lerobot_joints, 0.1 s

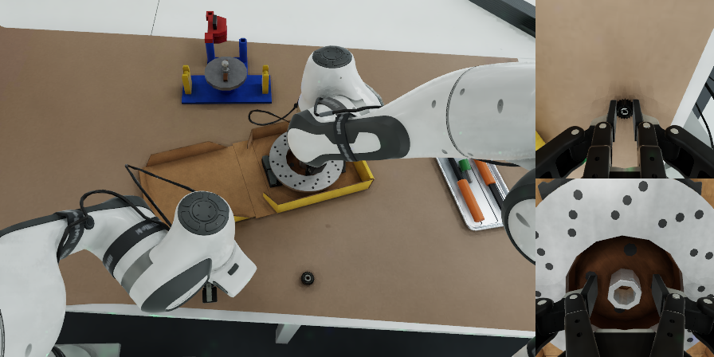R joints 20 19 11 -118 -4 138 106, 502 -97 18, -1 0 -100, -95 -32 0, 57. L joints -14 -19 -52 -159 -20 142 38, 198 109 18, -1 7 -100, -99 -15 -1, 19. Camera -9 7 837, 49 -1 -87, 4 -100 4
{"right_j1.pos": 19.5, "right_j2.pos": 19.3, "right_j3.pos": 11.4, "right_j4.pos": -118.4, "right_j5.pos": -4.5, "right_j6.pos": 138.4, "right_j7.pos": 105.9, "right_grip.pos": 66, "left_j1.pos": -13.6, "left_j2.pos": -19.4, "left_j3.pos": -51.6, "left_j4.pos": -159.5, "left_j5.pos": -19.9, "left_j6.pos": 142.3, "left_j7.pos": 37.5, "left_grip.pos": 22}

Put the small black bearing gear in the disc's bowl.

{"right_j1.pos": 19.1, "right_j2.pos": 15.2, "right_j3.pos": 11.9, "right_j4.pos": -117.6, "right_j5.pos": -3.2, "right_j6.pos": 133.6, "right_j7.pos": 105.0, "right_grip.pos": 66, "left_j1.pos": -15.4, "left_j2.pos": -22.7, "left_j3.pos": -49.5, "left_j4.pos": -158.7, "left_j5.pos": -21.2, "left_j6.pos": 138.4, "left_j7.pos": 38.7, "left_grip.pos": 0}
